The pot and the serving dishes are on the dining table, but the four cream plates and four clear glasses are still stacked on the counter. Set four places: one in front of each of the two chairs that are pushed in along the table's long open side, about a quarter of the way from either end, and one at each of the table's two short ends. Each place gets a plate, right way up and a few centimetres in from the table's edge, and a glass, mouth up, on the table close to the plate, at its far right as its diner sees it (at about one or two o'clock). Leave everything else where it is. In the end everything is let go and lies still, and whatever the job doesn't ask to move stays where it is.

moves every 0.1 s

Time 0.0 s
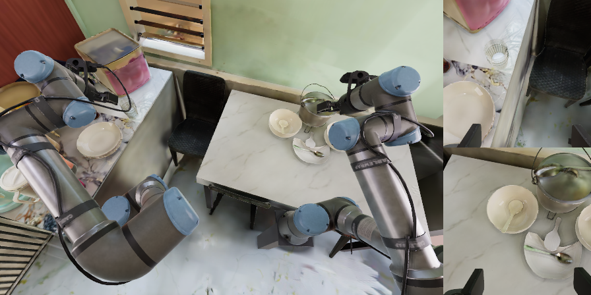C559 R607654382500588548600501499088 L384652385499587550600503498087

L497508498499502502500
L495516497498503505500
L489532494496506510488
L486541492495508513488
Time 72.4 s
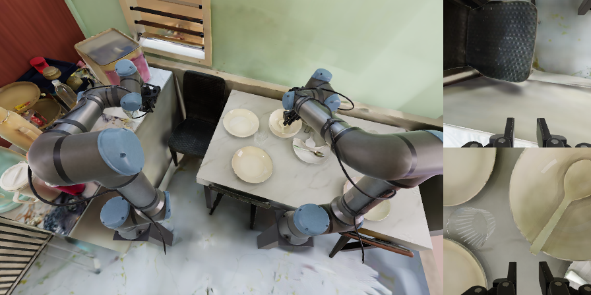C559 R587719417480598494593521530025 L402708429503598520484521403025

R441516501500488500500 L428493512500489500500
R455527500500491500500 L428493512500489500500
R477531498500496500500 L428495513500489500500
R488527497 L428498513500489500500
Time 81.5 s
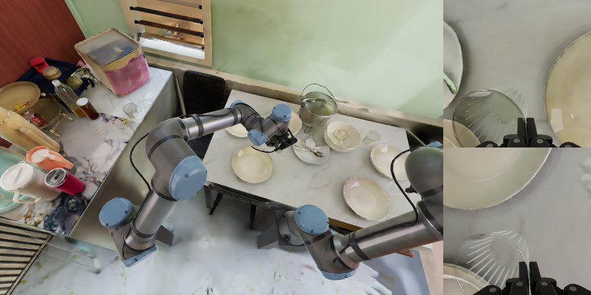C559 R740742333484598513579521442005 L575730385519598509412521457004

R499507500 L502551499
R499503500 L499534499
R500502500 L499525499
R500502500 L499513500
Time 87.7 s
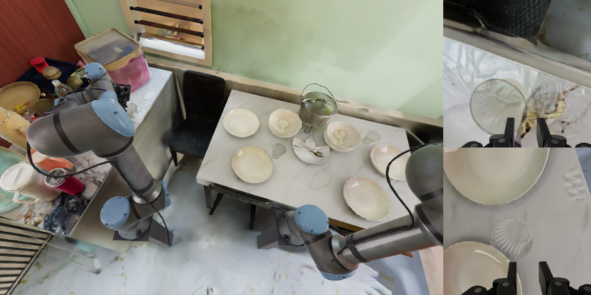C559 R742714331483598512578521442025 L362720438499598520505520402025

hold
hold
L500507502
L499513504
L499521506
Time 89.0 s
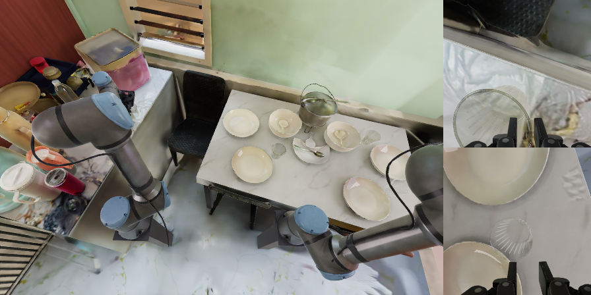C559 R742714331483598512578521442025 L361733441499598520505521402019

L500501500500500500480
L500501500500500500481
hold
hold
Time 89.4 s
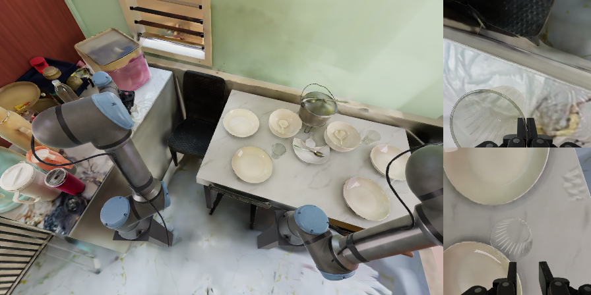C559 R742714331483598512578521442025 L361733441499598521505521402004

hold
L500495500
L500489500
L500476500
L499466501
L499461501
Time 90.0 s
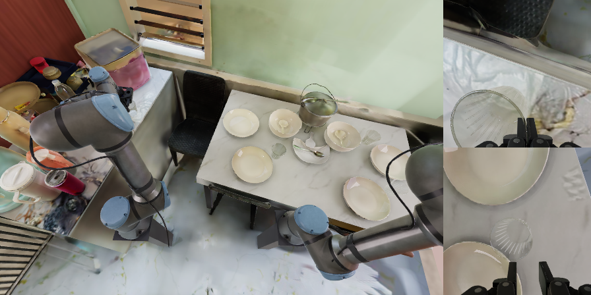C559 R742714331483598512578521442025 L362725441500598520505520402004

L499462501
L499469501
L499475501
L499486501
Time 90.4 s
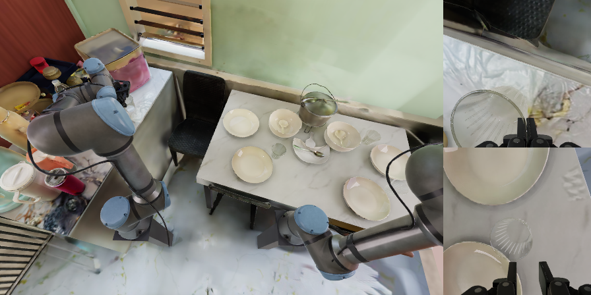C559 R742714331483598512578521442025 L362716441500598520505520402004

L499492502
L499497501
L499497501
L499497501
L499497501
L499497501
L500498501
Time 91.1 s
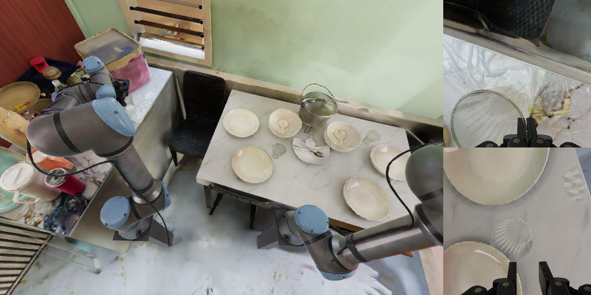C559 R742714331483598512578521442025 L361715441499598520505520402004

hold
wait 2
L505493499
L510487498
L525479495500501500496
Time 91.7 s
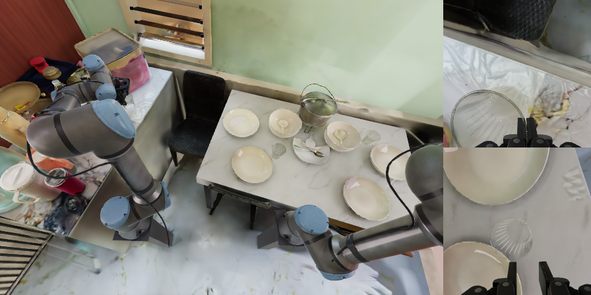C559 R742714331483598512578521442025 L364712441499598520505520402004

L536476494500502500496
L554483490500506500496
L563493488500509500496
L571503485500511500496
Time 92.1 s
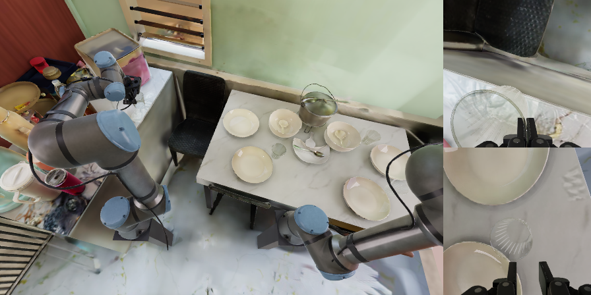C559 R742714331483598512578521442025 L383706438501598521497521402004

L571504486500511500496
L572505486500511500496
L572505486500511500496
L572505486500511500496
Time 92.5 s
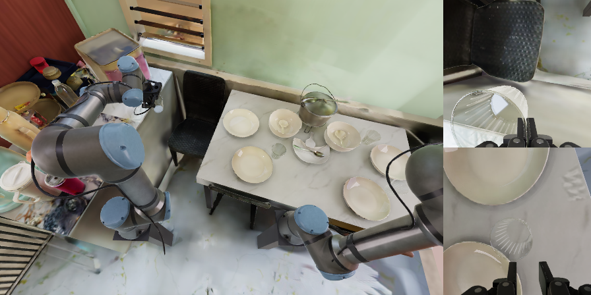C559 R742714331483598512578521442025 L409708433504598520483521404004

L571505486500511500496
L571505486500511500496
L571506486500511500496
L572506486499511500496
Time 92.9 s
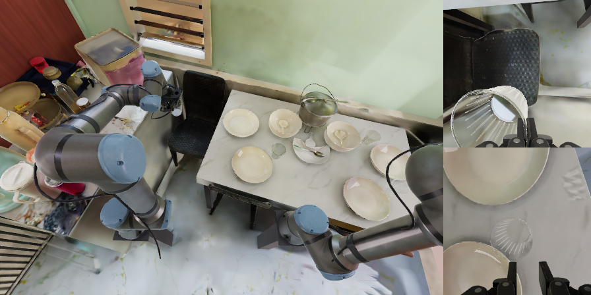C559 R742714331483598512578521442025 L436709428507598520470521407004

L571507486499511500496
L571505486500511500496
L571506486500511500496
L572505487500511501496
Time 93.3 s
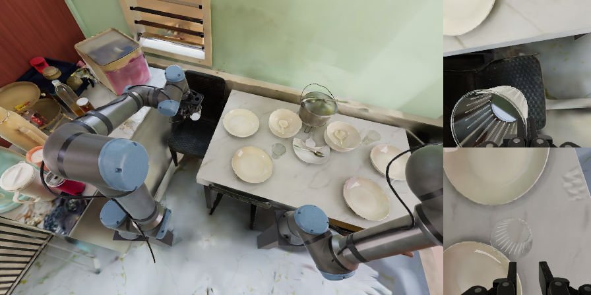C559 R742714331483598512578521442025 L462710423509598519457521412004

L571506487500511501496
L571506486500511500496
L571506486499511500496
L572506487499511500496
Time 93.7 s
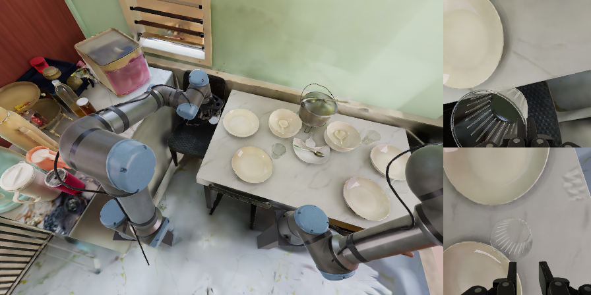C559 R742714331483598512578521442025 L488712419512598517445521419004

L572506486499511500496
L571507486500511500496
L571506486500511500496
L571507486500512500496
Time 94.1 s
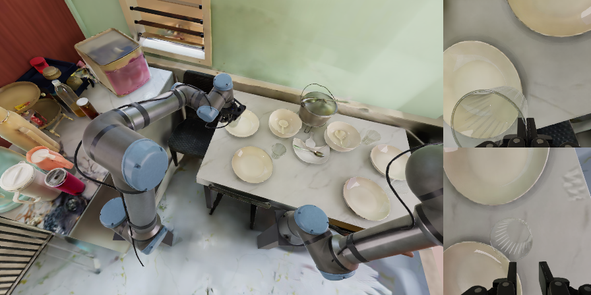C559 R742714331483598512578521442025 L514713414514598515434521427004

L571506486500511500496
L571507486500511500496
L571508486499511501496
L566521487499511501496
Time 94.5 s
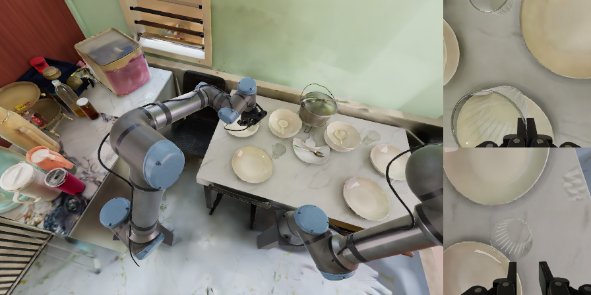C559 R742714331483598512578521442025 L540715410516598513425521437004

L561533488499510501496
L538551492500506500496
L520559496500503500496
L503557498
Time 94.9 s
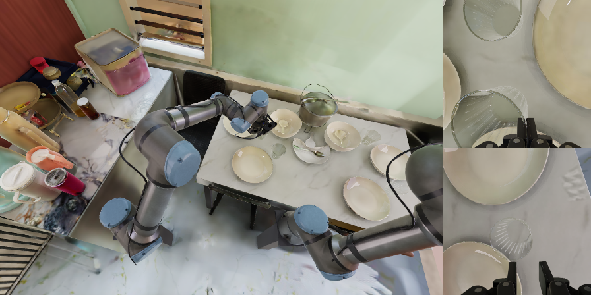C559 R742714331483598512578521442025 L553732408517598512420521443004

L502547498
L500531499
L500524499
L499513499
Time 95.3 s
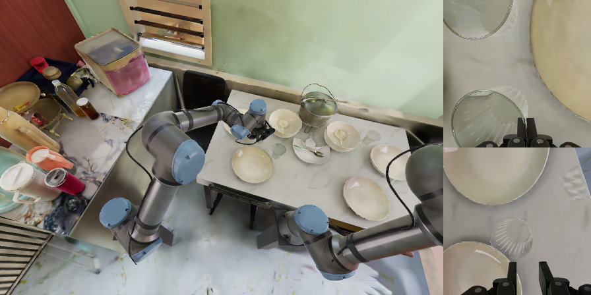C559 R742714331483598512578521442025 L553742407517598512420521443004

L499508498
L499503499
L499503499
L500502499
L500502499
L500502499
L499502500
L499502500
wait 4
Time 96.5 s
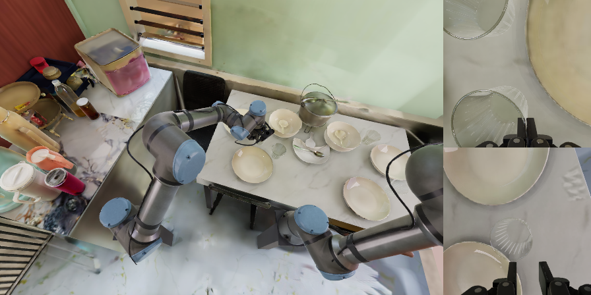C559 R742714331483598512578521442025 L553744407516598512420520443004

hold
hold
L500500500500500500521
L500500500500500500521
L500500500500500500521
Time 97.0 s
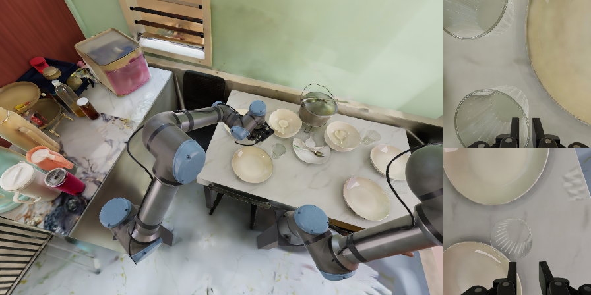C559 R742714331483598512578521442025 L553744407516598512420520443020

L500499500500500500509
L499491499
L497482497
L495462496
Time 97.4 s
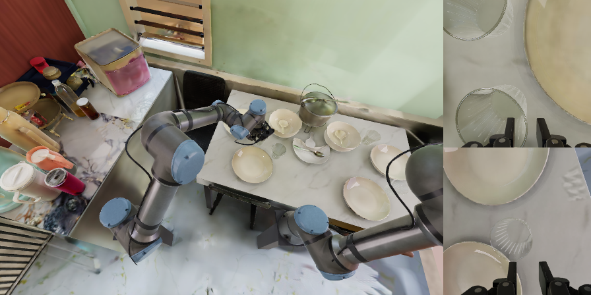C559 R742714331483598512578521442025 L552741406516598511420520443025

L495448497
L496439498
L498439499
L499451499
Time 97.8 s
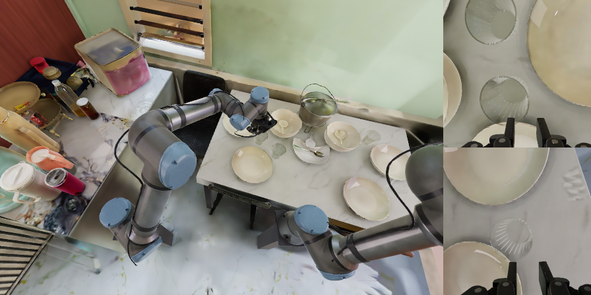C559 R742714331483598512578521442025 L551721405516598511420520443025

L499463499
L499481500
L500489500
L500496501
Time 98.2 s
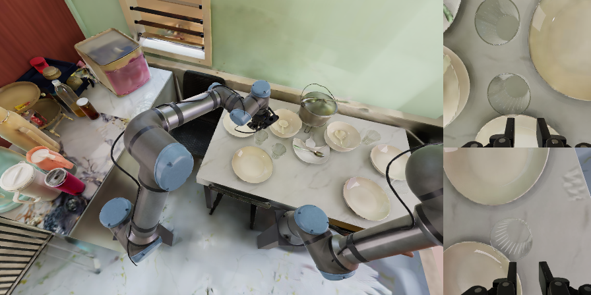C559 R742714331483598512578521442025 L550715405516598512420520443025

L501496500
L500497500
L500497500
L500497500
L500498500
L500498500
L500498500
L500498500
L500498500
L500498500
hold
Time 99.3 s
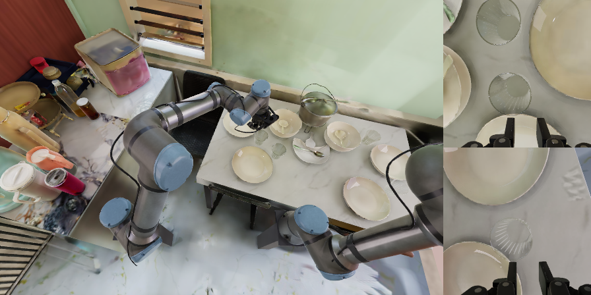C559 R742714331483598512578521442025 L550714405516598512420520443024

hold
hold
hold
hold
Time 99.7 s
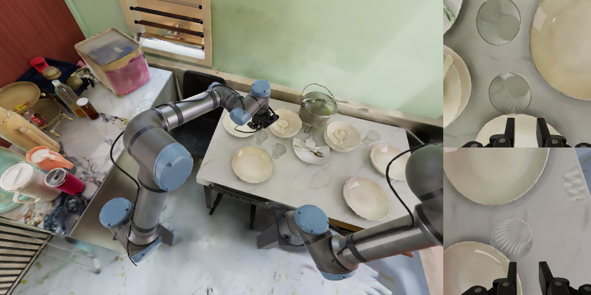C559 R742714331483598512578521442025 L550714405516598512420520443024

hold
hold
hold
hold
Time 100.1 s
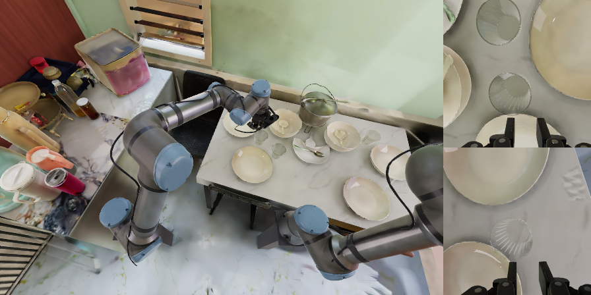C559 R742714331483598512578521442025 L550714405516598512420520443024

hold
hold
hold
hold
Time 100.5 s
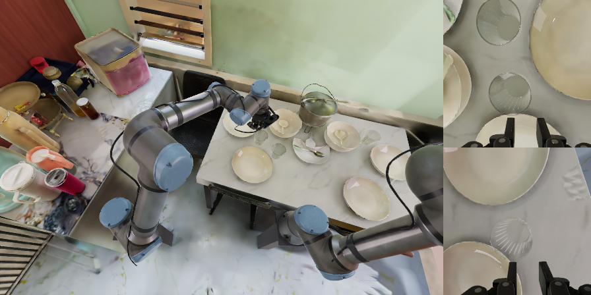C559 R742714331483598512578521442025 L550714405516598512420520443024

done
